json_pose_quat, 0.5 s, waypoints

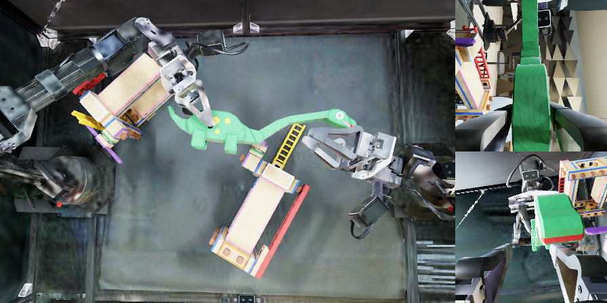R 70 -108 339, 31 95 -2, -13 2 -99, 46. L 100 67 320, -79 -61 1, 1 0 100, 34. Camera -6 5 862, 10 6 -99, 0 -100 -6
{"right": {"position": [0.070, -0.108, 0.339], "rotation": [0.698, -0.696, 0.157, -0.063], "gripper": 0.046}, "left": {"position": [0.100, 0.067, 0.320], "rotation": [0.635, 0.634, -0.308, -0.317], "gripper": 0.034}}

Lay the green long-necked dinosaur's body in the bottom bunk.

{"right": {"position": [0.077, -0.105, 0.319], "rotation": [0.696, -0.694, 0.139, -0.119], "gripper": 0.047}, "left": {"rotation": [0.635, 0.634, -0.309, -0.316], "gripper": 0.000}}
